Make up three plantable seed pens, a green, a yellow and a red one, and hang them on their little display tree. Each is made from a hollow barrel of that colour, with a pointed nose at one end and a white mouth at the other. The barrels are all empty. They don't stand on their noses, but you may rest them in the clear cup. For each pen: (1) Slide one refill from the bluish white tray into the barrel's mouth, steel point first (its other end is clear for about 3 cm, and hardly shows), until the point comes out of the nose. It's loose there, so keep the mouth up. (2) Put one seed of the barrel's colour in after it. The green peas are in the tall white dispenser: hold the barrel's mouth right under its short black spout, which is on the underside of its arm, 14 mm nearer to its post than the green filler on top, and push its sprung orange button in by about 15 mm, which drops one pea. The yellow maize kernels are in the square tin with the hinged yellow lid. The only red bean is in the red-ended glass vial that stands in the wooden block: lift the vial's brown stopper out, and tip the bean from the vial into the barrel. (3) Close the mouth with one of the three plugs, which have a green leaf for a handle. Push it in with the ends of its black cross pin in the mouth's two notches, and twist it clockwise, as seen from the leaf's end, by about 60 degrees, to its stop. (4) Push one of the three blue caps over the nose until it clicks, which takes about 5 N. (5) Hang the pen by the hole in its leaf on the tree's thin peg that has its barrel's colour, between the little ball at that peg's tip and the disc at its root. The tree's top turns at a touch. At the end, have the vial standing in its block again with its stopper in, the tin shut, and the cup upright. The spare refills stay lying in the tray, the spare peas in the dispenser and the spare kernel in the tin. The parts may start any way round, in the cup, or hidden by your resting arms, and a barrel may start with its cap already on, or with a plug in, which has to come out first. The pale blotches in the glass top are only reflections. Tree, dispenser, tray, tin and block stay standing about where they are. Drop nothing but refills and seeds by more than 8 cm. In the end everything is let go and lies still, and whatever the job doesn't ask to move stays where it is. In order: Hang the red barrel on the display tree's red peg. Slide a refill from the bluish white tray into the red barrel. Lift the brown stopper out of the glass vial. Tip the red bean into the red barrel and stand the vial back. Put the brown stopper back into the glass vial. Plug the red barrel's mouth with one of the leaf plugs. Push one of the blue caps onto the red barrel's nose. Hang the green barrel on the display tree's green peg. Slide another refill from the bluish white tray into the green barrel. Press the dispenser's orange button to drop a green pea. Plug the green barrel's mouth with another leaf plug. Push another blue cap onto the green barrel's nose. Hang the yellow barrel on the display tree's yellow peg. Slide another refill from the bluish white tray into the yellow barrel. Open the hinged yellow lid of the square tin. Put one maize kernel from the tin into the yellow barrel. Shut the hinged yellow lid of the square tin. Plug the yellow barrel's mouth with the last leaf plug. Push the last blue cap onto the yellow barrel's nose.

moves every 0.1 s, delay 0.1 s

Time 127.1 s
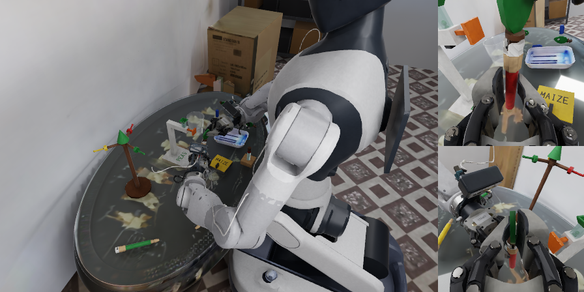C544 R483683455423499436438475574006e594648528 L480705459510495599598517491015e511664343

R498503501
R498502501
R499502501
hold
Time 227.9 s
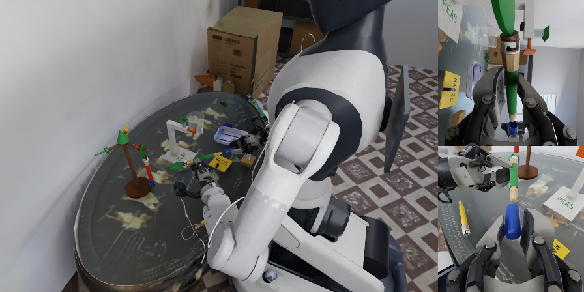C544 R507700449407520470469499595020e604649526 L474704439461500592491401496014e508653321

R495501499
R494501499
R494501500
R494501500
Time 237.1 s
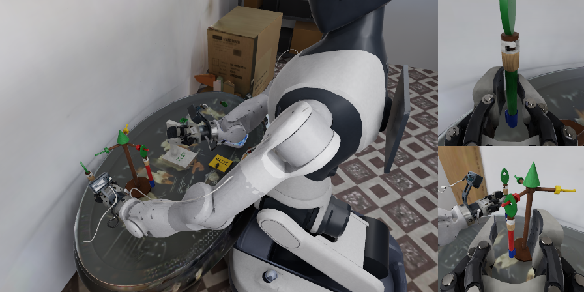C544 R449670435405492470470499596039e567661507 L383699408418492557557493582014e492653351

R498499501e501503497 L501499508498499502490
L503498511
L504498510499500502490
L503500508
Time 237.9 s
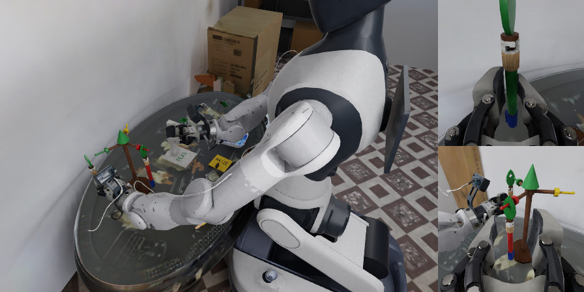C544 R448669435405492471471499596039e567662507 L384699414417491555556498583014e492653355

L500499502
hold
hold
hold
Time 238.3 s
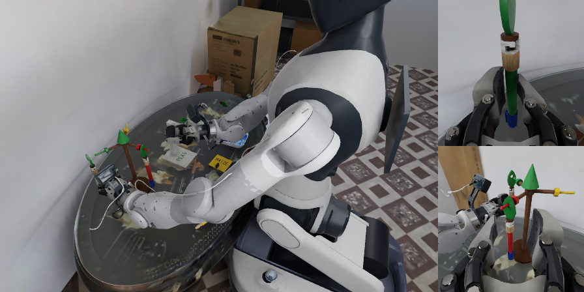C544 R448669435405492471471499596039e567662507 L385699415417491555556499583014e492653356

hold
hold
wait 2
L504500502
L508500504
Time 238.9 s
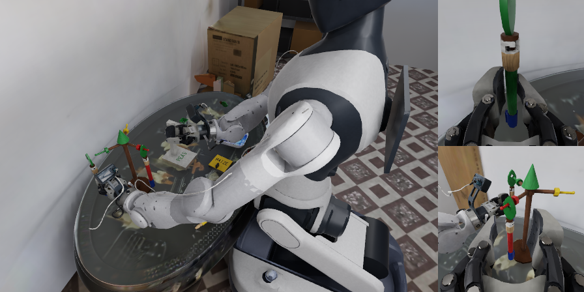C544 R448669435405492471471499596039e567662507 L385698416417490555556499583014e492653356

L510501505
L510502504
L505501502
hold
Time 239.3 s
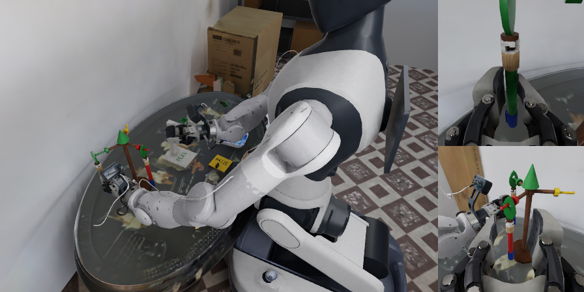C544 R448669435405492471471499596039e567662507 L388698418418490556556499583014e493654353

L501500500
L504500502
L506501504
L505501504
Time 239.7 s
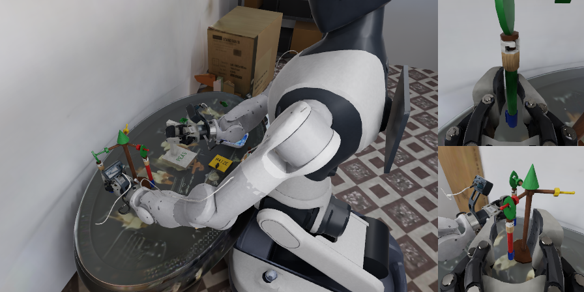C544 R448669435405492471471499596039e567662507 L390698419417490556556499583014e494655352

L506501504
L506501504
L505502503
L504501502
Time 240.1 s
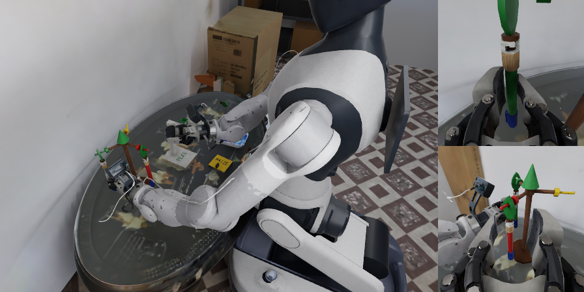C544 R448669435405492471471499596039e567662507 L392698421417490556556499583014e495655351

L506502502
L506502503
L504502501
L502501500
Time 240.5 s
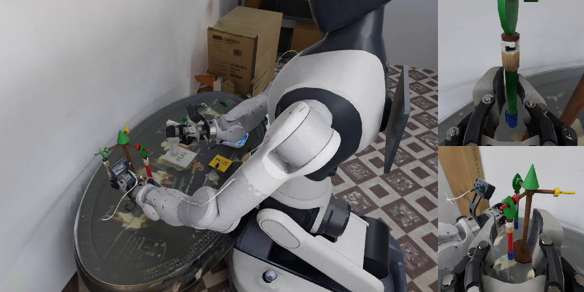C544 R448669435405492471471499596039e567662507 L394698423417490555556499583014e495656350

hold
L500502499
L500502498
L500501498
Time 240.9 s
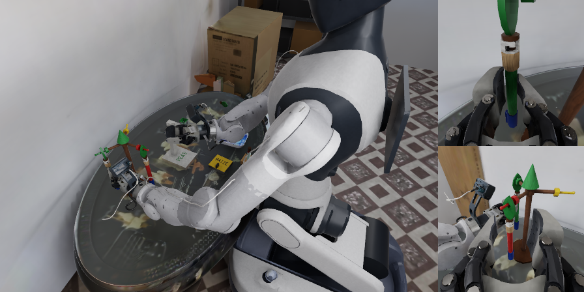C544 R448669435405492471471499596039e567662507 L394698423417490555556499583014e496656350

hold
hold
L500502499
L500502499
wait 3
L500501499499500500527
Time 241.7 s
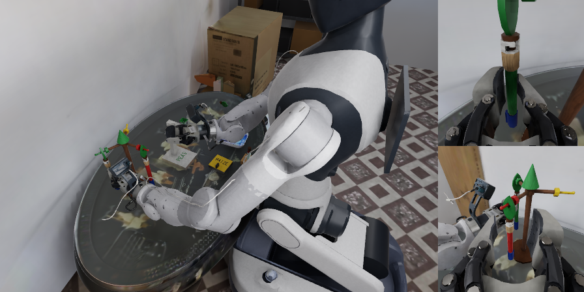C544 R448669435405492471471499596039e567662507 L394698423417490555556499583014e496656350

L500501500499500500527
L500500500500500500522
L500500500500500500506
hold
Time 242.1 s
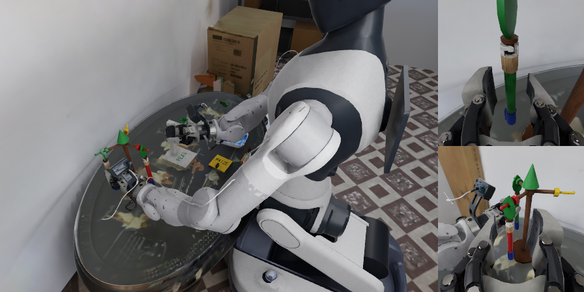C544 R448669435405492471471499596039e567662507 L394699423417491555556499583039e496656350

hold
hold
hold
hold
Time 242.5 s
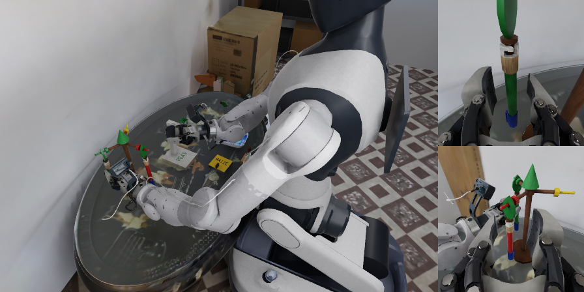C544 R448669435405492471471499596039e567662507 L394699423417491555556499583040e496656350

hold
hold
hold
hold
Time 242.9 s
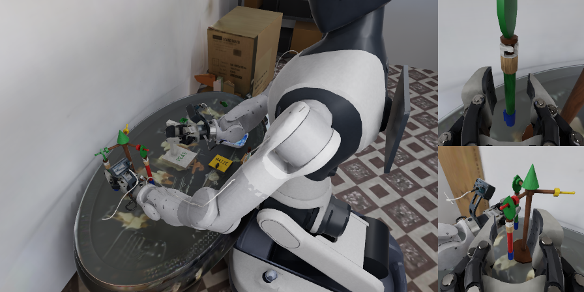C544 R448669435405492471471499596039e567662507 L394699423417491555556499583040e496656350

hold
hold
hold
hold
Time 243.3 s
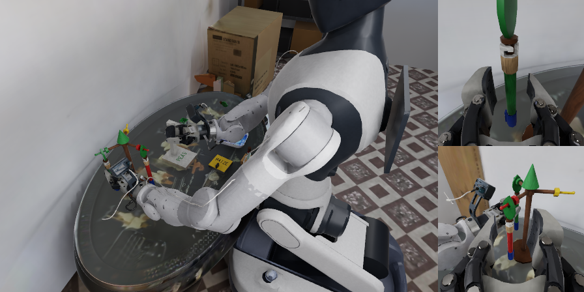C544 R448669435405492471471499596039e567662507 L394699423417491555556499583040e496656350

hold
hold
hold
hold
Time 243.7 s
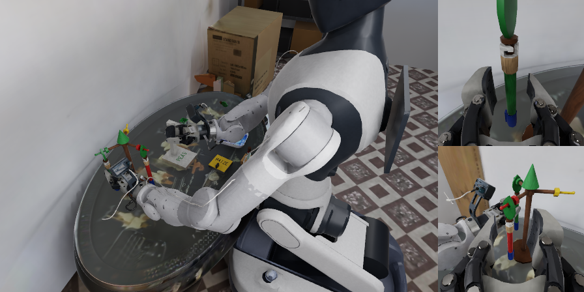C544 R448669435405492471471499596039e567662507 L394699423417491555556499583040e496656350

hold
hold
hold
hold
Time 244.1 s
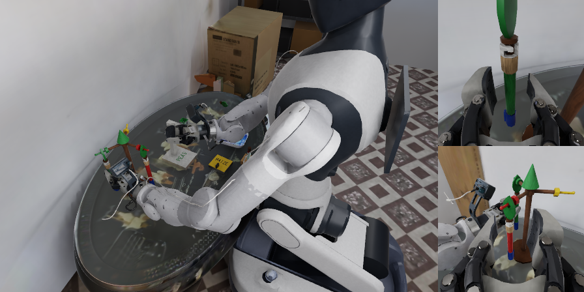C544 R448669435405492471471499596039e567662507 L394699423417491555556499583040e496656350

hold
hold
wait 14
R513501504501500500473 L511501490
R526503509502500500473 L523503480499500500500
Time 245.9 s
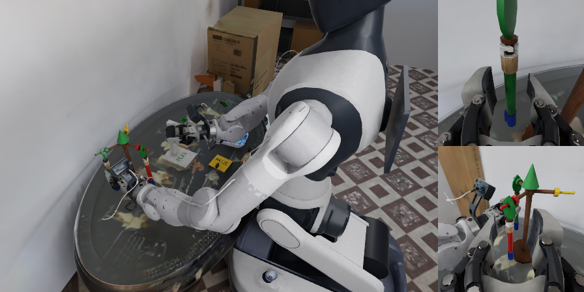C544 R449669436405492471471499596035e568662508 L395698422417490556556499583040e496656348

R533505511502499499482 L528506475498501499500
R527506513507497498500 L531507482492503498500
R520505516513495498500 L534507488487504498500
R511502513511496499500 L526504495491504499500
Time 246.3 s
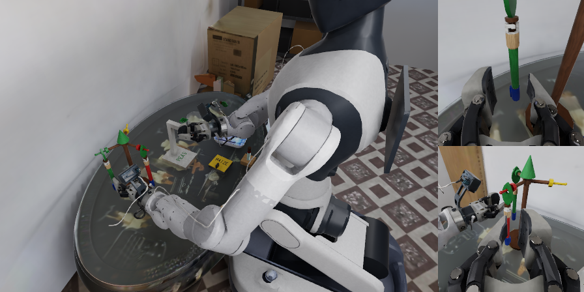C544 R459672441405496468468492594013e575659515 L405701414418497557557506582040e500654334

R510501514512495498500 L527505497490505499500
R514504516515493497500 L531507495485506498500
R509501515511496499500e512488513 L524505496490504498500
R509502513511496499500e512489511 L525504497490505499500e505490481
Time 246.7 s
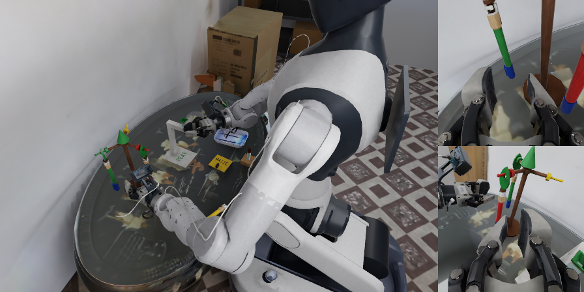C544 R463673447408506461461476589013e579651523 L416703412422508562562518576040e501649323

R513505516514494497500 L530507495485506499500
R514506523517493497500 L534508492483507498500
R514506522518492498500 L535507495483508497500
R515507521518492497500 L535507496483509497500
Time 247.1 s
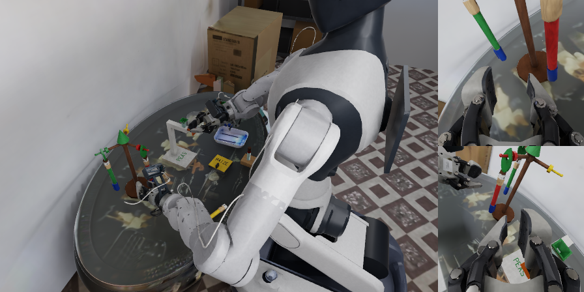C544 R468676453413518455452460578013e584645528 L427707410428524565569532565040e502642315

R515507521517492497500 L533505496483509498500
R514507521516491497500 L532506496484509498500
R514509522517491497500 L532506497484509498500
R513509522517490497500 L531506497484510498500
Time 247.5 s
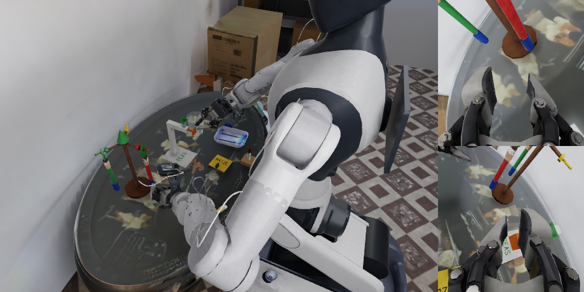C544 R474680461420533450440446559013e589637533 L441710408437543564577543547040e500634309

R514509521516490497500 L530506498484510498500
R513510523516490497500e510491503 L528506497484510498500
R513511523516490497500e509493502 L528506498485510497500
R511510523515491498500 L527505498485510497500
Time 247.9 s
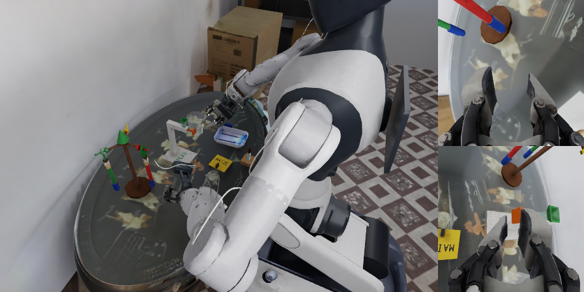C544 R480685469430549448430438535013e593632535 L453714407448561560584549524040e499628307

R512511522515490497500 L527505499485511497500
R513512522515489496500 L526505499485511497500e500499500
R513512523515489497500 L525506499485511497500e500502501
R513513523515489497500 L524505501487511497500
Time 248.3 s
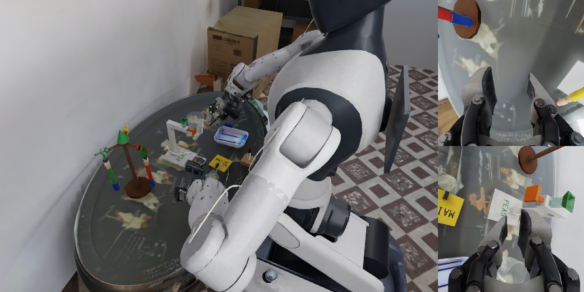C544 R486690479442565450424436506013e594628536 L465718405461578549589546497040e498627308

R513514522514489496500 L524505502487512497500
R513514522514488496500 L523505501486512497500
R513515522514488496500 L523505502486513496500
R513515521513488496500 L522505503487513496500
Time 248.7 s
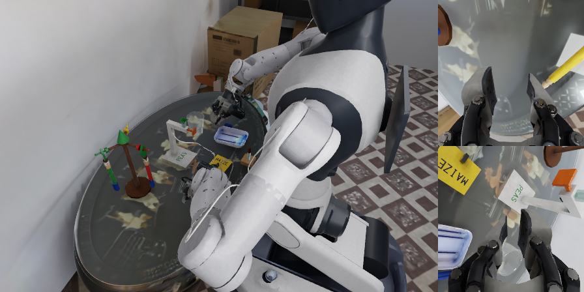C544 R491696486453576455422441482013e594626536 L474721404472588539589539475040e496629310

R514515520513487496500 L522506502488512496500
R514516521513487496500 L522506503488512496500
R514517520513487496500 L521507503487513495500
R514518521513487495500 L520507503487513495500
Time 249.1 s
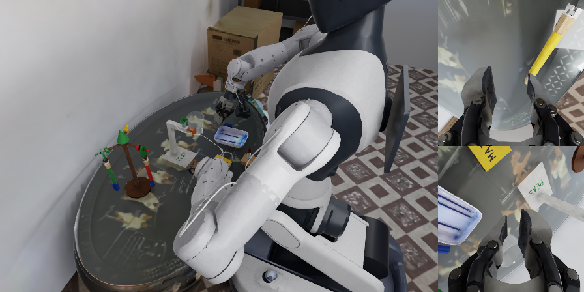C544 R497702495465586463425451457013e592623537 L483724404484595525584526453040e493632315

R514519520512486495500 L518507503488513495500
R514519521512486495500 L518507503488514495500
R515519521512486495500 L517507503488514495500
R515520521512486495500 L515514504490511496500
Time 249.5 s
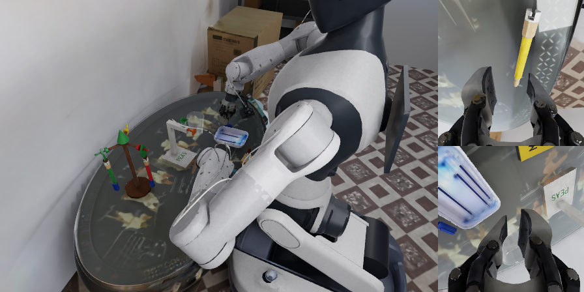C544 R503710503477594473433465434013e588621537 L491727404496600509575509434040e490637324

R515521521511485494500 L512520503492509496500
R516522521511485494500 L507515501495505497500
R516522523511485494500 L501505501
R516522521509486494500
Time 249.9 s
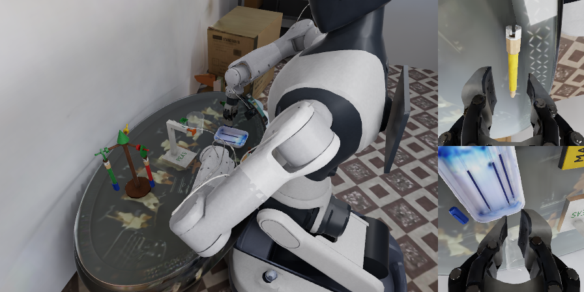C544 R508718512489598486448482417013e584619536 L495733405501600500567499426040e488641331

R513519518508488495500
R510515514507491496500
R508513509504494497500 Le494494504
R505512507503495498500e489494498 Le493493504
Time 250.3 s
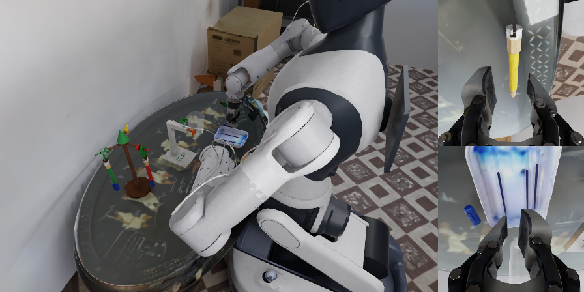C544 R512725518496600495461494408013e580619536 L495733405501600500568499426040e488641332

R505512506502496498500e488493498
R504509506502497499500
R503507505502498499500
R503507503
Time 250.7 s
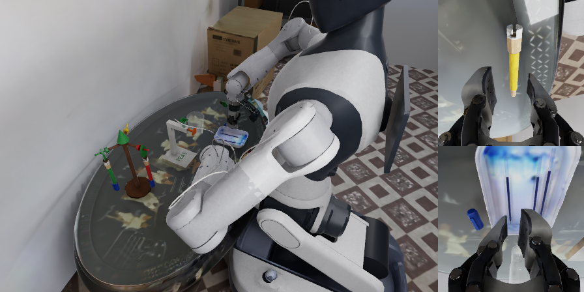C544 R514729520498600498465497406013e576617535 L495732405501600500567499426040e486640333

R504508503501498499500
R504508504502498499500e491496498
R503506502e490494498
R502502502 Le496496502
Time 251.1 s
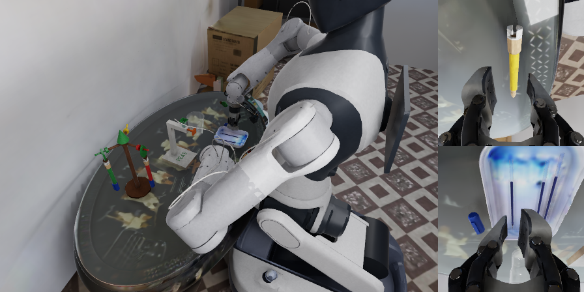C544 R515732521499600499467499406013e574617534 L495732405501600500567499426040e486639333

R501501502 Le496496502
hold
hold
hold
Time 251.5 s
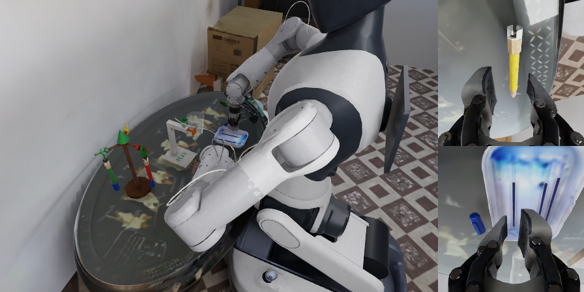C544 R515732522499600500467500405013e573617534 L495732405501600500567499426040e485639333

hold
R500509500 L500509499500501500500
R500516500 L499516499
R502518499 L501518497
R501510499 L502510499
R500508499 L502508499499501500500
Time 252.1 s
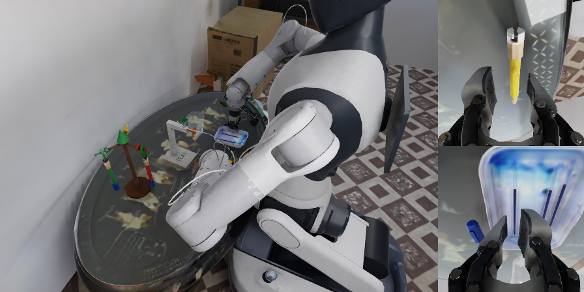C544 R515737522499600500467500405013e571619533 L495737404501600500567499426040e486640334

R499508499 L501508501
R501509499e492502497 L501509500
R500508499e493501497 L501508500
R501507501 L502508499500501500500
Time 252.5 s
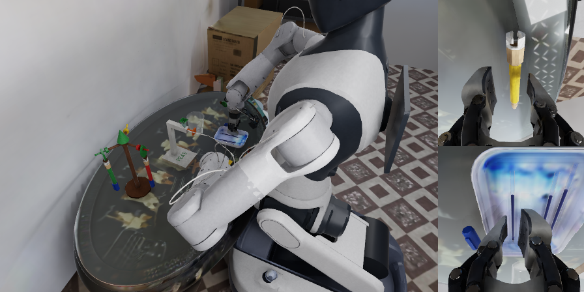C544 R515740521499600500467499406013e570620532 L495740404500600499567499425040e486641335

R500507500 L502508499
R501508499 L502508500
R501505499 L501505501500501500460
L501502500500501500460e497498503
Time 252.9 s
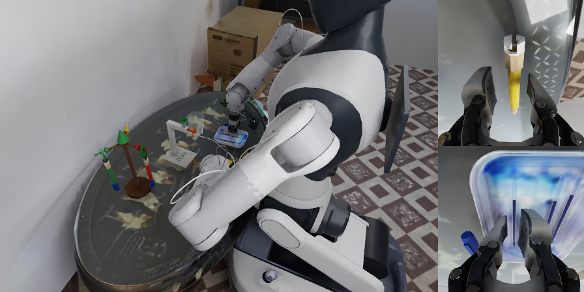C544 R515743522499600500467500405013e568621532 L495743404500600499566499425034e487642336

L501500500500501500473
L501500501500501500485
L501500501500500500485
L501500501500500500485
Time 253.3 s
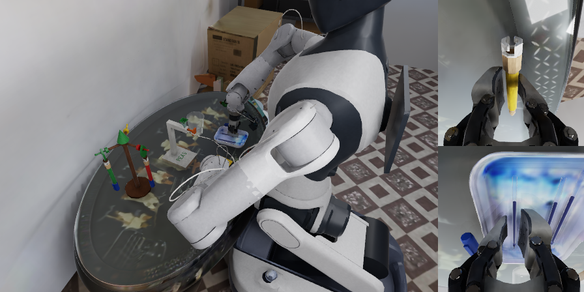C544 R515743521499600500467500405013e568622532 L495744404500600499565499424016e486642336

hold
hold
hold
hold
R500501500
R500502500
R500502500
R500500500
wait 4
R500500500500499499500
R500500500500499499487
R500500500500499500487
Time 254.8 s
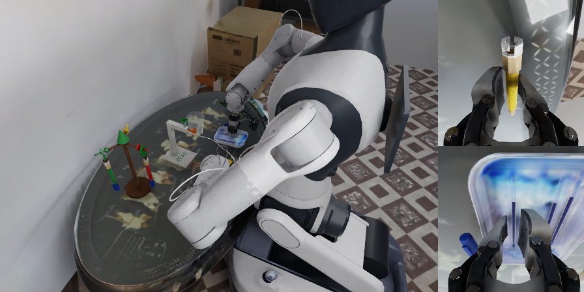C544 R515743521499600500468500405009e568622531 L495744404500600499565499424016e486642336

R501500501500500500495
hold
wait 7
R499477499499501500498 L499479501502499500490
R498455498 L499459503503498500490
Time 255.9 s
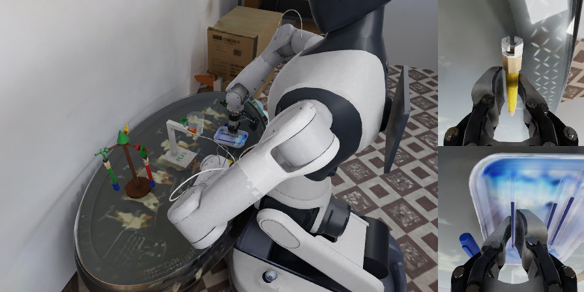C544 R516742521500600499468499405003e569621532 L495742404500600499566499425016e486641336

R489453490495506501498 L493463509509493502490
R486464481490510502498 L490477514513489503490
R489481486493507502498 L495490506508492502490
R488483486492508501498 L496491507509493502490
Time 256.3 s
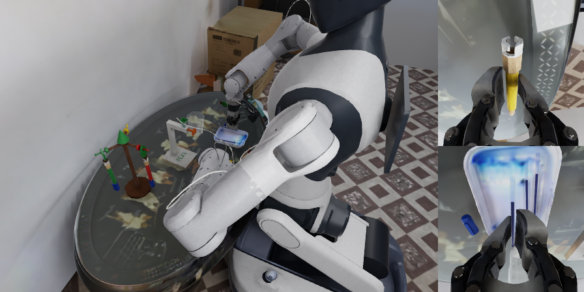C544 R513727516499600491459491409003e573614534 L493731407497599510573509432016e486636329

R487480478488511500498 L493489510513489502490
R488485486493508501498 L494492505509492501490
R488485486493509501498 L495491506509492501490
R487480478488512500498 L493488511513489502490
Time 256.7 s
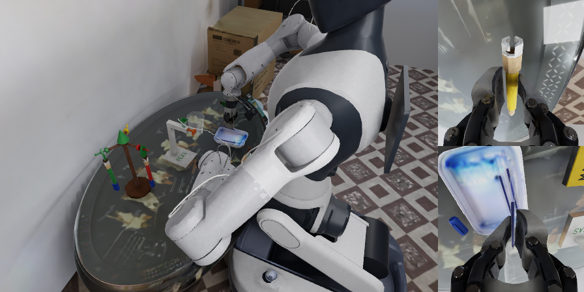C544 R509721510497598479448481417003e575614535 L491728410493597523580520443016e488634324

R489485485491508501498 L495492506509493501490
R489486486492508500498 L496493505509493500490
R487482480488512499498 L492489510513489501490
R489486486492508500498 L494492506509493501490
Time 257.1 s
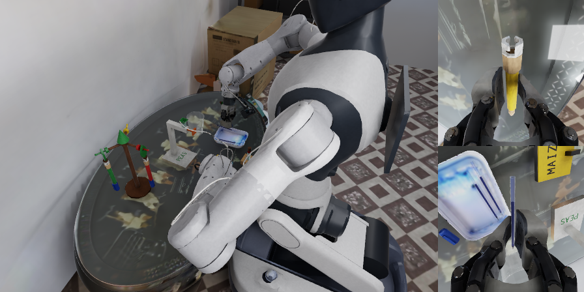C544 R505714502494593465437469429003e576615535 L488724414487592537586529458016e490633319

R490486487492508500498 L496492506509493500490
R488482479488511499498 L493488510514490501490
R484477476485513499498 L491487511516488501490
R484477476485513498498 L492488510516488500490
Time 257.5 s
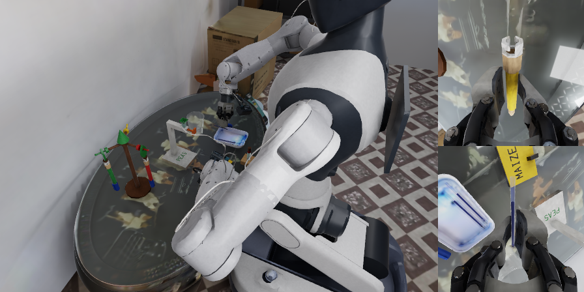C544 R501707493490587451427460445003e577616535 L485720418480584551590536476016e493632315

R484478477486513498498 L492487510516489500490
R484478476485512498498 L492487510516489500490e513505491
R485478476485511497498 L492487510516489499490e513507492
R485478476485512497498 L491488510517489499490
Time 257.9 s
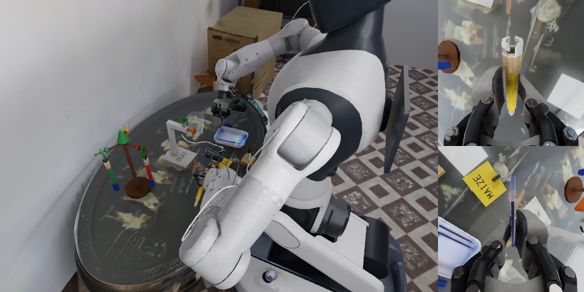C544 R495698483483575436417453469003e577618535 L481714423471570565592539500016e497633312

R485478476485512497498 L491488510517490499490
R487478474484511496498 L492489510517490498490
R486478475484510496498 L491489510517490498490
R486478474484510496498 L491489510517490499490
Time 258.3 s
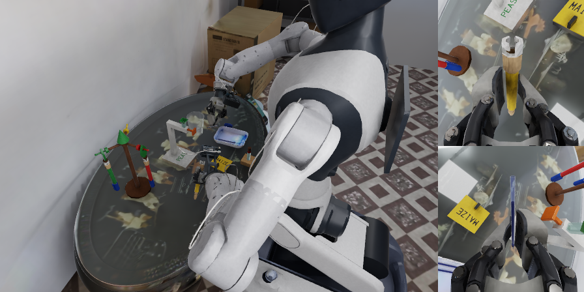C544 R489688473474560424411454494003e577621535 L478708427461553576591535523016e501637311

R486478473484509496498 L491488511517491499490
R486477473484509496498 L492488511517491498490
R486477473483509496498 L490488510518491498490
R487477472483508496498 L490488510518491498490
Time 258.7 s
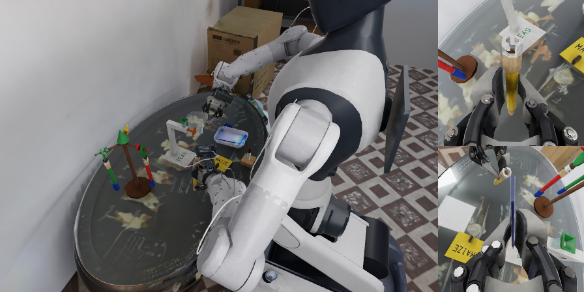C544 R483678463465542416409462518003e577625534 L474703432452533581587524542016e505642313

R487478472484508495498 L490489510517492498490
R486477472483508495498 L491488511518492498490
R492487482490504498498 L493493506511495499490
R493488483490504497498 L493494506510495499490
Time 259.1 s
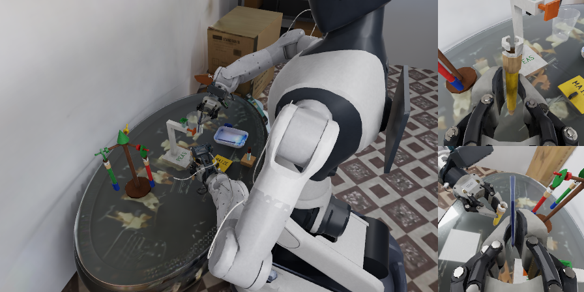C544 R478670453457525413411474536003e575628533 L471698436444515581583510555016e510650316

R489482480487506496498 L491489508514495498490
R493486481490503497498 L495492507511496498490
R495489485492502498498 L497498501504498500490e509507503
R493488486491503497498 Le506503500
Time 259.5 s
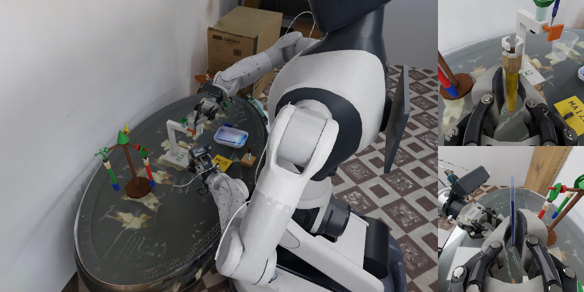C544 R474664447453514413412484545003e573630531 L469695439440504580580500560016e513654320

R494488485491503497498 L498500499
R495491487493502498498
R496494491495502499498
R497498492496501499498
